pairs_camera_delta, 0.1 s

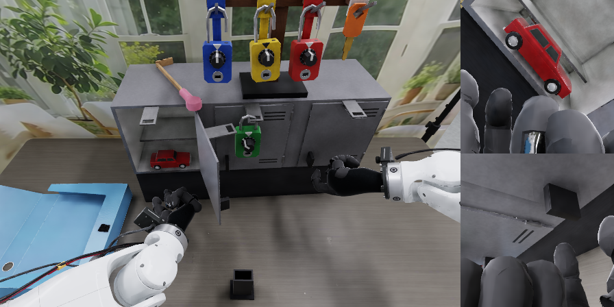R 245 45 680, -6 -23 97, 100 -5 5, 30, tips -36 -135 198, -23 -164 196, -16 -120 109, -5 -119 103, 9 -115 89. L -174 111 684, -78 -34 52, 62 -41 67, 17, tips -28 159 176, -15 172 172, -9 140 101, 4 137 77, 16 137 66. Camera 697, 0 -73 -69

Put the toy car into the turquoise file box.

R: position x=+0 y=+0 z=+0 rotation rx=+0.0 ry=+0.0 rz=+0.0 grip=-1 thumb thumb_x=+0 thumb_y=+1 thumb_z=+0 index index_x=+0 index_y=+0 index_z=+0 ring ring_x=+0 ring_y=+0 ring_z=+0 little little_x=+0 little_y=+0 little_z=+0 | L: position x=-1 y=-2 z=+2 rotation rx=+0.0 ry=-0.4 rz=-0.3 grip=+3 index index_x=+0 index_y=+0 index_z=+0 little little_x=+0 little_y=+0 little_z=+0
